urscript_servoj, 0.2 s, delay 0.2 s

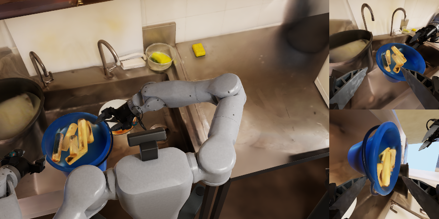R joints 1 -59 -24 -96 -12 -26 4, 375 134 252, -5 86 -50, -2 50 86, 83. L joints -1 54 5 -128 -63 24 -45, 252 394 331, 74 -34 -59, -40 -92 2, 83. Camera -489 75 1566, 56 -13 -82, -22 -98 0
servoj([0.0255, -1.0327, -0.4237, -1.6690, -0.2145, -0.4544, 0.0745]) # right
rq_move(0) # right
servoj([-0.0189, 0.9479, 0.0917, -2.2275, -1.0971, 0.4190, -0.7936]) # left
rq_move(0) # left

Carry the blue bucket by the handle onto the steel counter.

servoj([0.1245, -1.0610, -0.3868, -1.7077, -0.0843, -0.4355, 0.2080]) # right
rq_move(1) # right
